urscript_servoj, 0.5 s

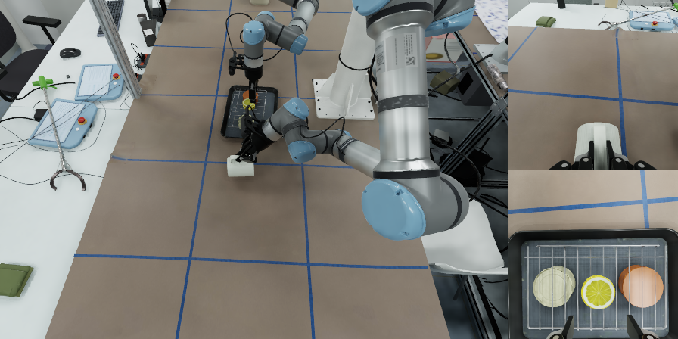R joints 25 -26 73 -95 107 76, 412 106 106, 0 0 -100, -7 -100 0, 68. L joints -29 -81 -114 -129 -72 -74, 454 450 116, 62 5 -78, 8 -100 0, 17. Camera 374 1111 1008, 2 -56 -83, -100 -3 0
servoj([0.4292, -0.4549, 1.2696, -1.6545, 1.8611, 1.3319]) # right
rq_move(56) # right
servoj([-0.5015, -1.4082, -1.9813, -2.2438, -1.2500, -1.2941]) # left
rq_move(204) # left

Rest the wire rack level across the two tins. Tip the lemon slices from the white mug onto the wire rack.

rq_move(58) # right
servoj([-0.4965, -1.4096, -1.9489, -2.2705, -1.2472, -1.2999]) # left
rq_move(255) # left
